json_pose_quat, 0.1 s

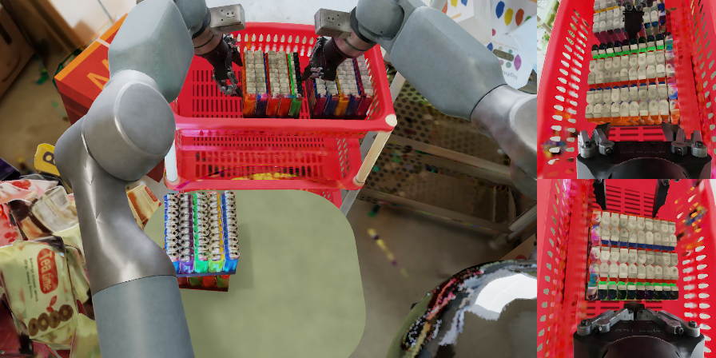R 745 -36 619, 26 29 -92, 96 -1 27, 0. L 741 99 616, 22 -42 -88, -97 0 -24, 70. Camera 3 184 1500, 49 -13 -86, -6 -99 11
{"right": {"position": [0.745, -0.036, 0.619], "rotation": [0.005, -0.681, -0.705, -0.198], "gripper": 0.000}, "left": {"position": [0.741, 0.099, 0.616], "rotation": [0.066, 0.668, -0.703, 0.234], "gripper": 0.070}}

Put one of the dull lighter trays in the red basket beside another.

{"right": {"position": [0.740, -0.023, 0.615], "rotation": [0.016, -0.672, -0.711, -0.204]}, "left": {"position": [0.741, 0.088, 0.613], "rotation": [0.072, 0.663, -0.705, 0.243]}}
